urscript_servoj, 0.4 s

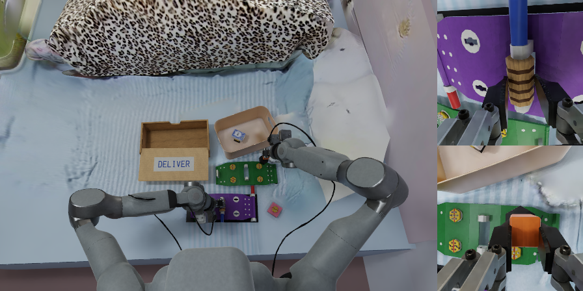R joints 56 52 -126 95 149 -17 15, 554 -244 167, 31 13 -94, 4 -99 -12, 24. L joints -5 -56 76 -106 38 -7 47, 356 -34 64, 13 -38 -92, 3 93 -38, 26. Camera 55 -22 1418, 40 -1 -91, -3 -100 -1
servoj([0.9770, 0.9143, -2.2042, 1.6523, 2.5982, -0.2964, 0.2586]) # right
rq_move(194) # right
servoj([-0.0911, -0.9796, 1.3196, -1.8478, 0.6584, -0.1265, 0.8121]) # left
rq_move(190) # left

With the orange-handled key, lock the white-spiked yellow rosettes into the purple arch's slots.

servoj([0.8831, 0.9122, -2.1693, 1.6261, 2.5661, -0.2485, 0.2553]) # right
rq_move(255) # right
rq_move(255) # left
